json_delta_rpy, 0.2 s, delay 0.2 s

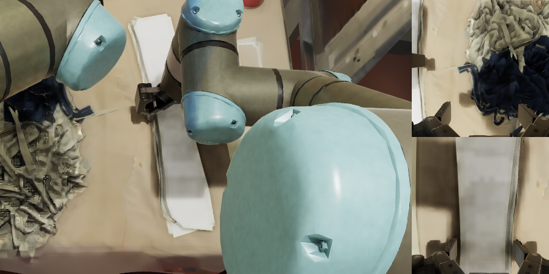R 417 -183 7, 0 0 -100, -10 99 0, 75. L 459 21 168, 0 -1 -100, -10 99 -1, 87. Camera 3 2 858, 39 -25 -89, -10 -97 23

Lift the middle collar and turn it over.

{"right": {"position": {"x": -1.5, "y": -3.9, "z": 8.8}, "grip": 1.00}, "left": {"position": {"x": -3.6, "y": -1.1, "z": 4.4}, "rotation": {"roll": -5.6, "pitch": -1.1, "yaw": 1.2}}}
